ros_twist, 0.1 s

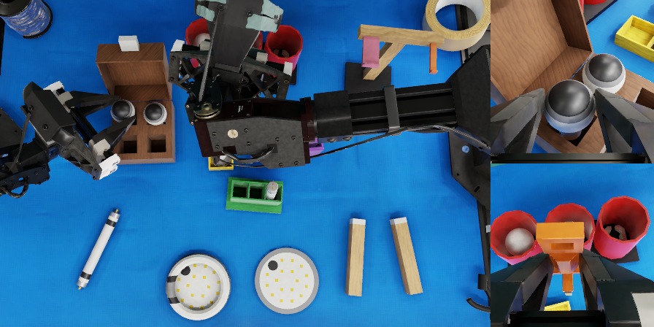R 121 5 180, 74 -15 -65, -20 -98 -1, 17. L 63 189 78, 57 -71 -42, -79 -62 -4, 35. Camera -145 21 757, 17 -4 -98, -1 -100 4

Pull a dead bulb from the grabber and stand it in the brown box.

right_twist: {linear: {x: 0.000, y: 0.000, z: 0.000}, angular: {x: 0.00, y: 0.00, z: 0.00}}
right_gripper: {position: 0.000}
left_twist: {linear: {x: 0.003, y: 0.001, z: -0.017}, angular: {x: -0.03, y: -0.02, z: 0.01}}
left_gripper: {position: 0.000}
